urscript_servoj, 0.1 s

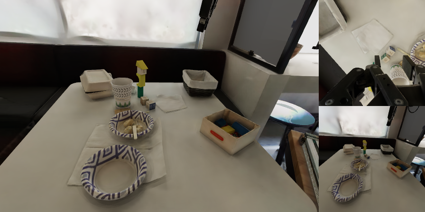R joints -4 -15 -11 -134 -5 131 -21, 494 -143 332, 19 -6 -98, -14 99 -9, 40. Camera 322 419 366, 42 -75 -51, -86 -51 6
servoj([-0.0730, -0.2590, -0.1976, -2.3442, -0.0803, 2.2937, -0.3751])
rq_move(139)

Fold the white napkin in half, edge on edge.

servoj([-0.0405, -0.1434, -0.2328, -2.3393, -0.0196, 2.3790, -0.5773])
